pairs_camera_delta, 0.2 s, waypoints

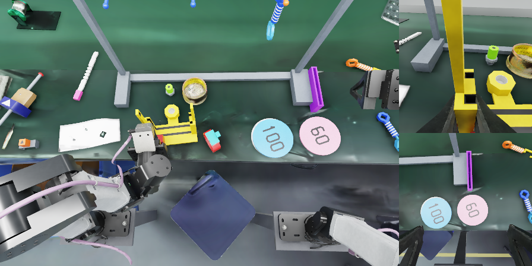R 365 -84 461, 0 -16 99, 100 2 1, 90. L -151 -12 685, -9 -82 56, 99 -11 0, 16. Camera 715, -2 -30 -95

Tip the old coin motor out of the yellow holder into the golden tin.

R: position x=+0 y=+0 z=+0 | L: position x=-5 y=-1 z=-2 rotation rx=+0.7 ry=-1.2 rz=-1.8 grip=-16
